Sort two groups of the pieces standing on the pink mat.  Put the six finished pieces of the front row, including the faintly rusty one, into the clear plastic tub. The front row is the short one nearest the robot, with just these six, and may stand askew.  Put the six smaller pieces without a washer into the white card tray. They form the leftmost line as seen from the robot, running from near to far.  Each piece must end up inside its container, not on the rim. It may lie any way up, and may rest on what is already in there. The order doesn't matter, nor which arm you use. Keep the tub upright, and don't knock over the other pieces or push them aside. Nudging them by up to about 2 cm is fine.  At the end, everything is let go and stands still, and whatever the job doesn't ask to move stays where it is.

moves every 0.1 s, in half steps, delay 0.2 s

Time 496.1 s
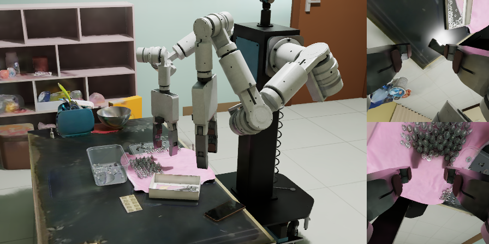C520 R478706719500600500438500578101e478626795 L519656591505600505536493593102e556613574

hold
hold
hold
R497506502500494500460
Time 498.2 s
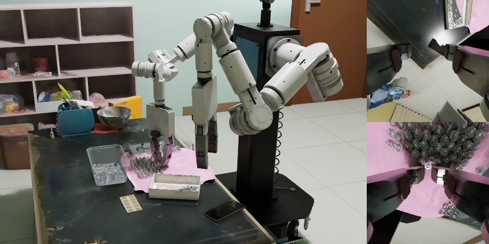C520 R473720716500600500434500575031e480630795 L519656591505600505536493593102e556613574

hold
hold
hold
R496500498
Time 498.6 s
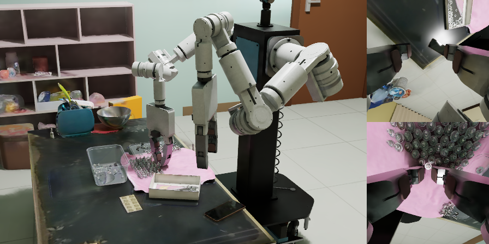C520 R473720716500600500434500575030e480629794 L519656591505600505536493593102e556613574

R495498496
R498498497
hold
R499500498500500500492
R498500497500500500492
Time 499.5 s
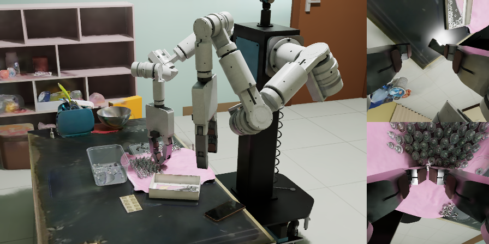C520 R473720715500600501434500575015e481629794 L519656591505600505536493593102e556613574

hold
hold
R504496505
R509492508
R506470508
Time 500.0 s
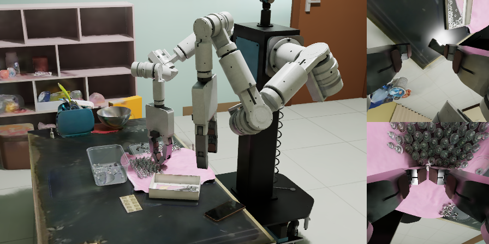C520 R473720715500600501434500575014e480629794 L519656591505600505536493593102e556613574

R505450506
R493422508
R484402512
R483430511
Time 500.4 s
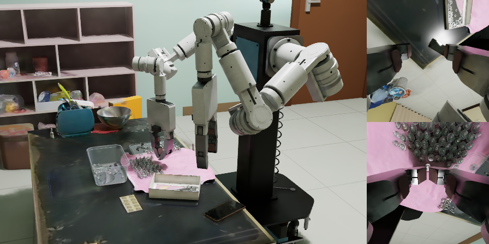C520 R474709718500600501433500575014e479626794 L519656591505600505536493593102e556613574

R489462511
R496484508
R497496500
hold
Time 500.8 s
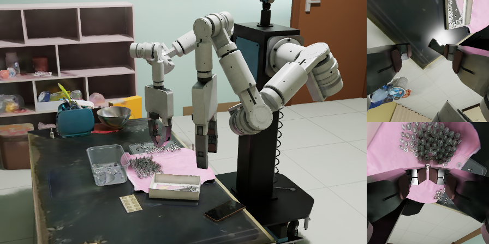C520 R471699720500600501434499575014e476620794 L519656591505600505536493593102e556613574

hold
R485498494497502502500
R470494488495504504500
R446490479492508506500
R423486469489510509500
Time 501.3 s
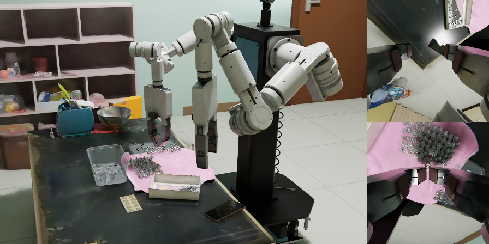C520 R469698718499600499435500576014e475619795 L519656591505600505536493593102e556613574

R409484464487512510500
R404482461486514511500
R401480461487514513500
R398480460487514513500
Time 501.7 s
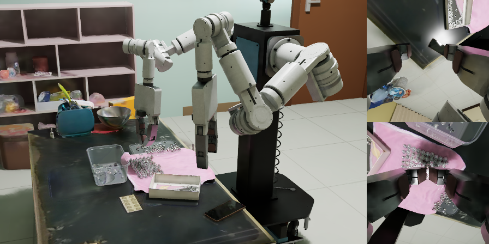C520 R450695710491599489442503581014e474617796 L519656591505600505536493593102e556613574

R400484459486514511500
R401486461486514511500
R415510465489512509500
R429534467491508507500
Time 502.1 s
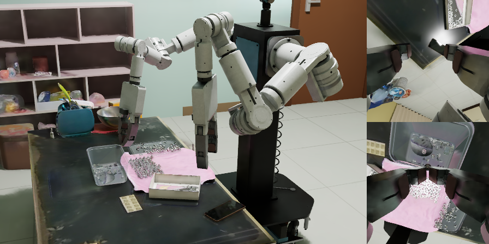C520 R427691701480596480450507587014e473615796 L519656591505600505536493593102e556613574

R455568474494506505500e517534489
R471592482e522542486
R489584489
R497566492
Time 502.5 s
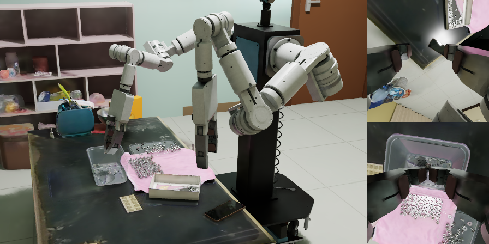C520 R415704695474594477454509588014e475618794 L519656591505600505536493593102e556613574

R498546494
R500530497
R499514498
hold
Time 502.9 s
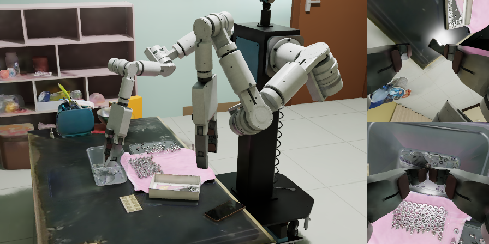C520 R414714694475594477455510589014e477622792 L519656591505600505536493593102e556613574

hold
hold
R500500500500500500519
R500498500500500500519
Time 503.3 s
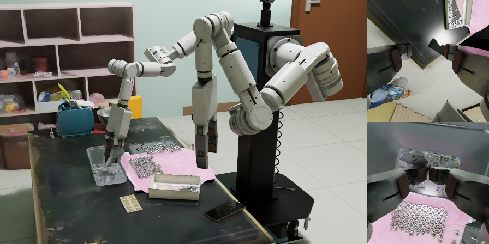C520 R414715694475594477455510589014e478623792 L519656591505600505536493593102e556613574

R500496500500500500505
R500496500
R502478503
R506458505
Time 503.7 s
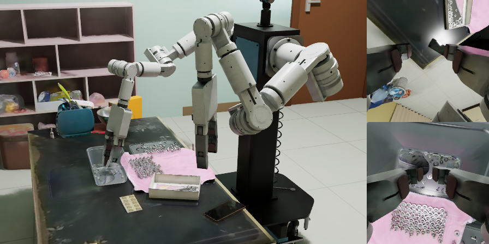C520 R414715694475594477455510589034e477622792 L519656591505600505536493593102e556613574

R512422509
R518394514
R542406518503500498540
R566426522505500494540
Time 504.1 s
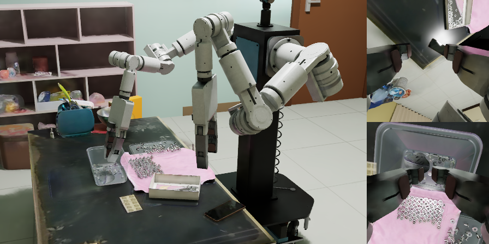C520 R417699696475594477454509588031e475619793 L519656591505600505536493593102e556613574

R594464526510500490540
R612496527511502489530
R619510526513502487509
R619514526512500486500
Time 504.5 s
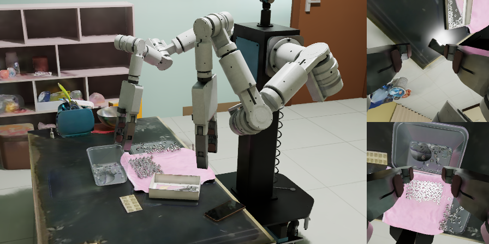C520 R436690702482597484456507590101e474615793 L519656591505600505536493593102e556613574

R621514525512500486500
R619516526513502487500e526532472
R615514524511500489500e529534472
R611512522510500487500
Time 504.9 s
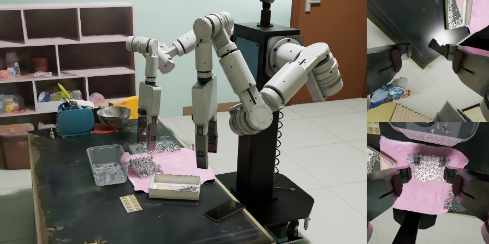C520 R463694709493600495458502591101e478620789 L519656591505600505536493593102e556613574

R572526515508500491500
R539540505504500495500
R514548502
R498554497
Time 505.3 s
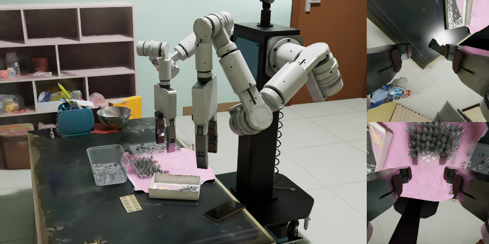C520 R480699712500600500458500591101e483625785 L519656591505600505536493593102e556613574

R496542498
R497528500
R497512500
hold
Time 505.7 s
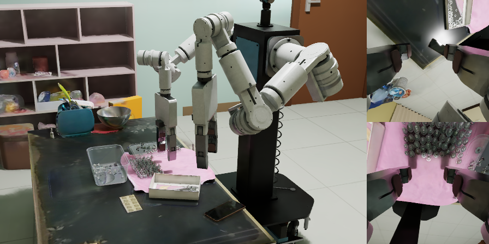C520 R479707711500600500458500591101e484629786 L519656591505600505536493593102e556613574

hold
hold
R497506502500500500460
R494512502500500500460
R496518501500500500465
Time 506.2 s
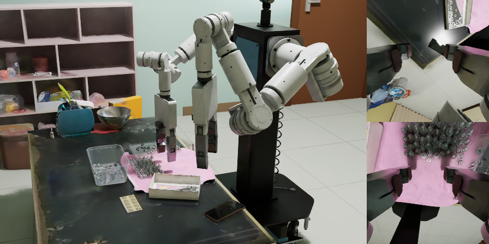C520 R479708711500600500458500591067e484630787 L519656591505600505536493593102e556613574

R494522499500500500469
R494526499
R496528498
R496530498
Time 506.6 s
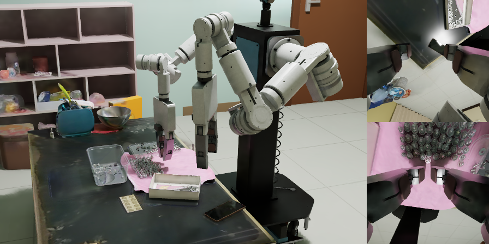C520 R477713711500600500458500591030e485631788 L519656591505600505536493593102e556613574

R496532498
R497524500
R498514501
R492508496
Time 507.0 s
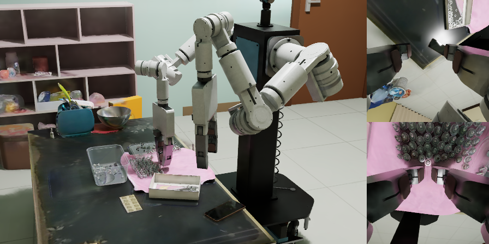C520 R476719710500600500458500591031e486633788 L519656591505600505536493593102e556613574

R487504493
R488500494
R489498496
R495500496
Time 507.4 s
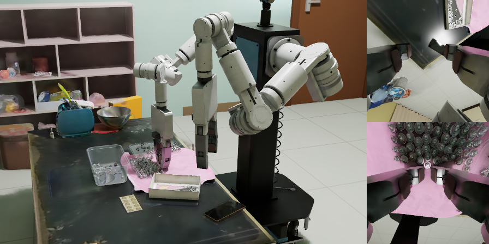C520 R474720710500600500458500591029e486633788 L519656591505600505536493593102e556613574

hold
hold
hold
hold
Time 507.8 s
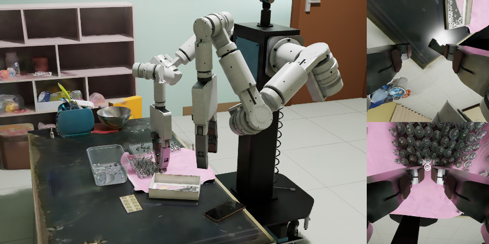C520 R474720709500600500458500591030e486632787 L519656591505600505536493593102e556613574

R499500498
R497500500
R497500500500500500491
R497500500500500500492
R499500498500500500496
hold
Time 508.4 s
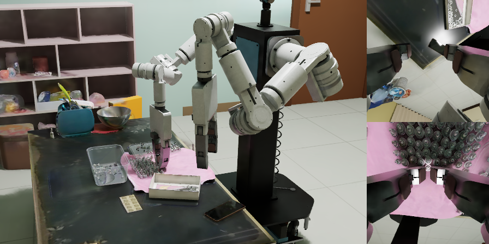C520 R473720709500600500458500591019e486632787 L519656591505600505536493593102e556613574

hold
hold
hold
R505496504
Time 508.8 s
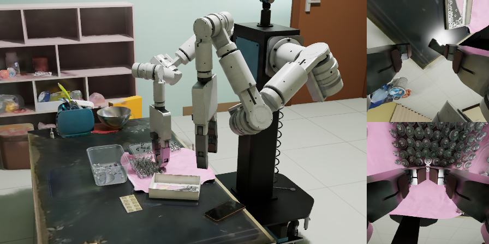C520 R473720709500600500458500591014e486632787 L519656591505600505536493593102e556613574

R511492504
R509470505
R506450505
R500422503
R498402507
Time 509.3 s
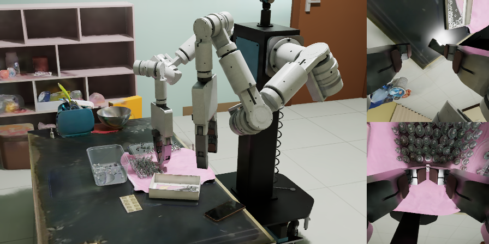C520 R475714710500600501458500591014e484630787 L519656591505600505536493593102e556613574

R495428506
R496462505
R500486503
R500496500
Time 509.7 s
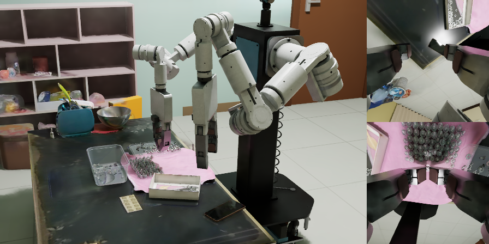C520 R475700712500600500458500591014e482624785 L519656591505600505536493593102e556613574

R501500502
hold
hold
hold
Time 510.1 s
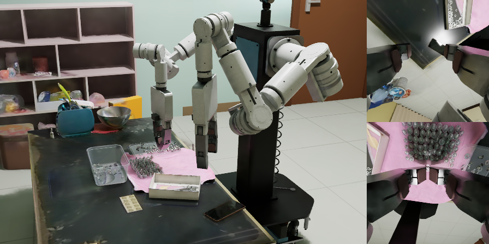C520 R475699712500600500458500591014e482624785 L519656591505600505536493593102e556613574

R479496493498500501500
R460492488496500505500
R427486478492500509500
R400480469487500513500
R387478469485502514500
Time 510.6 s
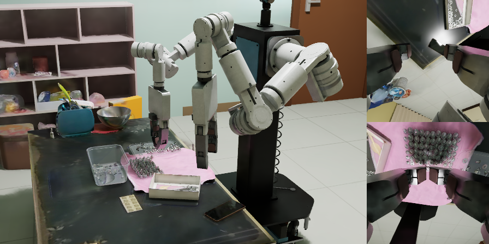C520 R466697709496600497457502590014e480622786 L519656591505600505536493593102e556613574

R383478467487500513500
R380478467488500514500
R382478465487502515500
R394504468487502513500
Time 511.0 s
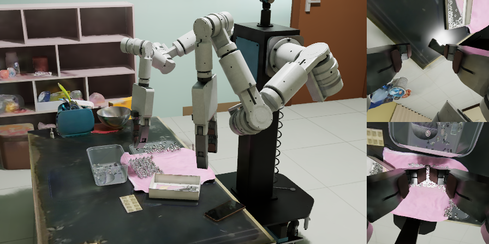C520 R441693701485598486457506590014e477618789 L519656591505600505536493593102e556613574

R407530471490500510500
R440568478494500505500
R466596483
R485586491
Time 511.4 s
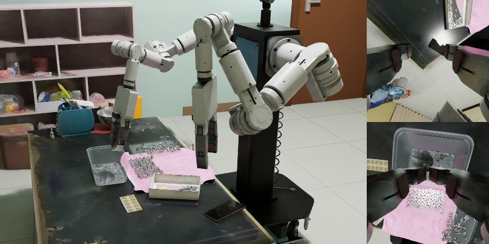C520 R420698694477595478457511590014e476618790 L519656591505600505536493593102e556613574

R497564492e517530492
R498542494e514524495
R502528496
R499514498
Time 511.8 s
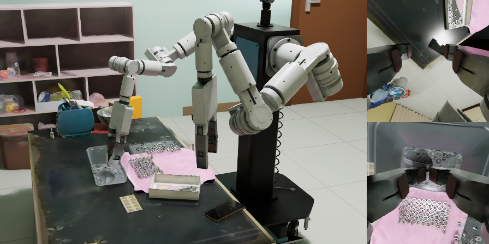C520 R418714693478595478457511590014e479623789 L519656591505600505536493593102e556613574

hold
hold
hold
R500498500500500503519 L489502519500502500500
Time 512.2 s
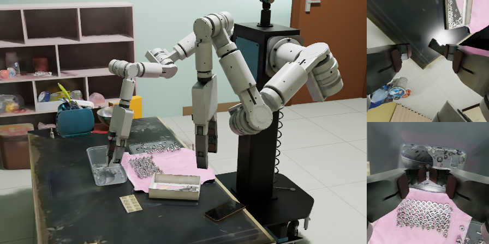C520 R418715692478595478457511590014e480624788 L519656591505600505536493593102e555613574

R500498500498500501519 L480504539498504501500
R500498500500500500505 L464508574498510501500e481484512
R500496500 L449512601500514503500e472478522
R504476502 L447514607497512502500
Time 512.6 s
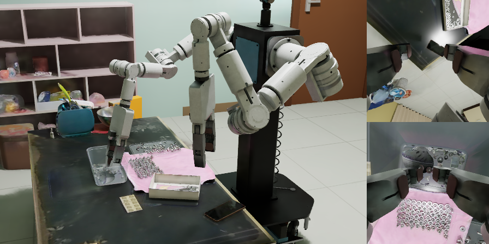C520 R418715692477595478457511590034e480624789 L514657601505600505540494591102e552613579

R505458506 L443514615497514502500
R501428517499508498500 L443512618498516504500
R498406530498516497500 L443512618498514504500
R483412544497532492540 L443514618498514501500
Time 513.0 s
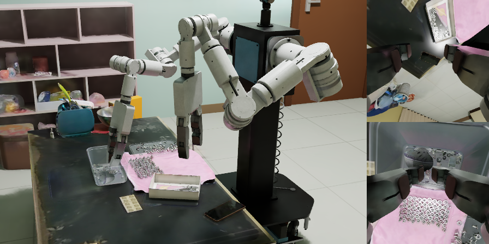C520 R419706694478595479460511591031e478621790 L502660625503600503549496587102e543609590

R473428559497546490540 L444514617498514501500
R469438565496552488540 L444512620497514502500
R469444567494554489531 L443514618497514502500e468474599
R469444567494554489510 L444512617498514504500e474468597
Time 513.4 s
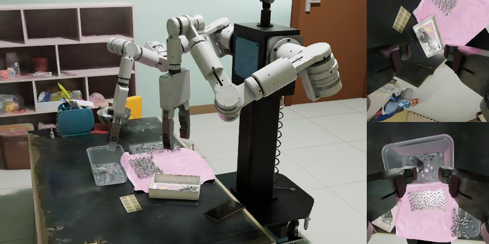C520 R415689706479596483491515598091e474614792 L489663650502600501558498582102e535605608

R467446569495554486500 L445512619498514504500
R469448565496552488500 L454534597497512502500
R471450561496550488500 L465556575498508501500
R479462544497536492500 L479562544
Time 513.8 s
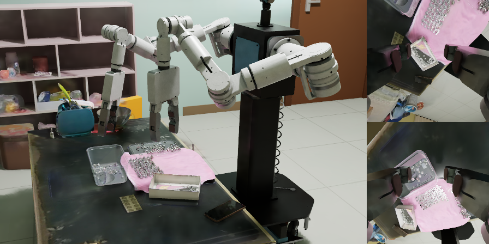C520 R409678721482598488534517593101e471607794 L476667675498600499566502575102e530600626

R485476529498522494500 L490558520
R493490513498510497500 L497542512
R498496501 L498528507
L498514504
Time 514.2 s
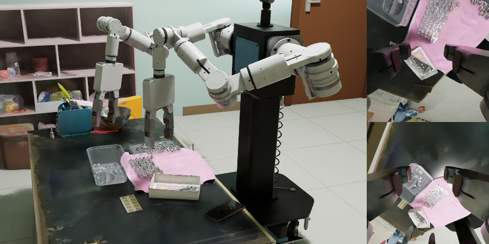C520 R405672728485598489552517584101e469602795 L473679681499600499567502575102e530602632

hold
hold
hold
L495506496498512501460
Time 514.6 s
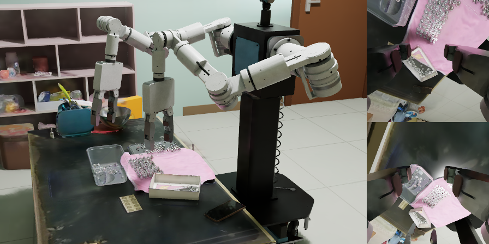C520 R405672728484598489552517584101e469602796 L473681681498600499567502575102e530603632

L489510493495526504460
L477520487491544507472
L468528482490560510477
L467532477489568511505e509538488
L466534476487572513500e512550486
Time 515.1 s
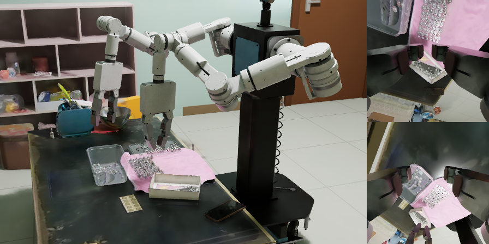C520 R405672728484598489552517584101e469602796 L468685679492600495588509547039e530605631

L469538483489572511500
L466536479489572511500
L470536481489558509500e517546476
L475540484492542506500e519556492
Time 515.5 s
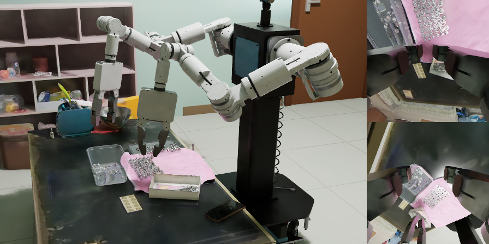C520 R405672728484598489552517584101e469602796 L460692675479598494597520490037e533613626

L487548503497522502500
L492552506
L494540505e514538522
L495528504e514538525
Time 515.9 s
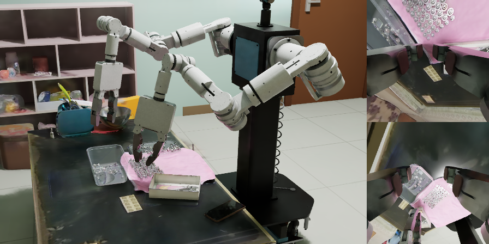C520 R405672728484598489552517584101e469602796 L455701674475597494593522471038e535621624

L501516507
hold
hold
hold
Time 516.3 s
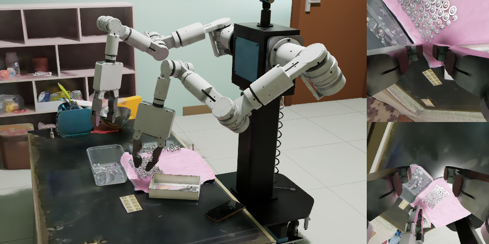C520 R405672728484598489552517584101e469602796 L455705674475597494593522471038e537625627

L492510496500508500493
L484520492497514500493
L485536494497506500500
L488546504e514532527
L492540506e516534531
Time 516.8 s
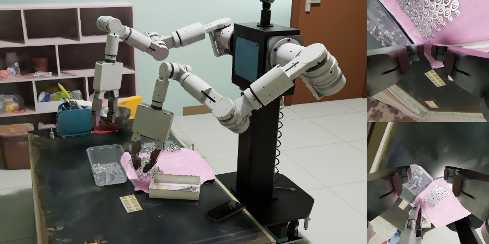C520 R405672728484598489552517584101e469602796 L452709673475597494591522466027e537626628

L500538513
L496524505500500500505
L498514501500500500505
L498508504
